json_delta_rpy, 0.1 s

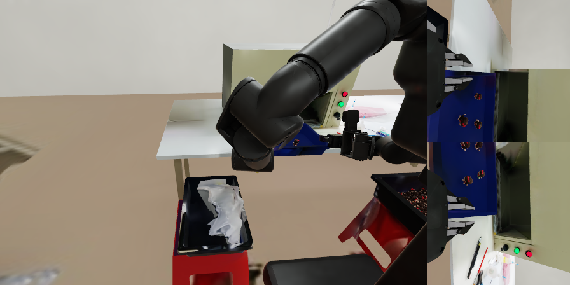R 339 9 58, 93 -3 -36, -3 -100 0, 29. L 338 391 57, 93 4 -36, 4 -100 0, 28. Camera -414 577 495, 86 -6 -51, -7 -100 0

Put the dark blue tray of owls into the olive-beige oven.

{"right": {"position": {"x": -0.3, "y": -0.3, "z": -1.7}, "rotation": {"roll": -0.1, "pitch": 0.0, "yaw": -0.1}, "grip": 0.19}, "left": {"position": {"x": 0.1, "y": -0.1, "z": -2.2}, "grip": 0.18}}
